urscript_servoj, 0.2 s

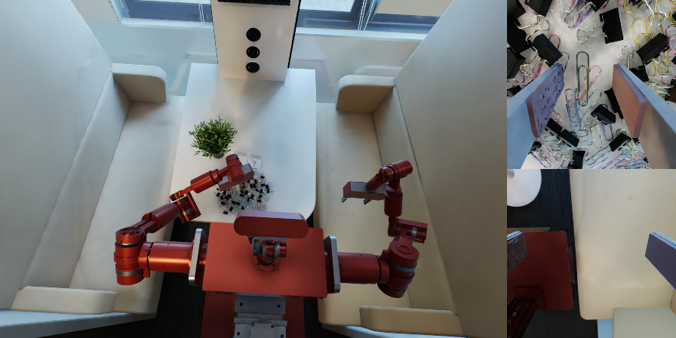R joints 141 -57 -100 -101 50 140 25, 331 -419 90, 4 0 -100, -2 -100 0, 94. L joints -126 -101 150 -88 -28 113 -98, 385 125 16, 1 -1 -100, 49 -87 1, 39. Camera -105 40 1201, 46 0 -89, 5 -100 2
servoj([2.4577, -0.9980, -1.7505, -1.7713, 0.8657, 2.4462, 0.4322]) # right
rq_move(0) # right
servoj([-2.1918, -1.7561, 2.6209, -1.5423, -0.4830, 1.9648, -1.7123]) # left
rq_move(150) # left

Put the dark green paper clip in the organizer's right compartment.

rq_move(149) # left
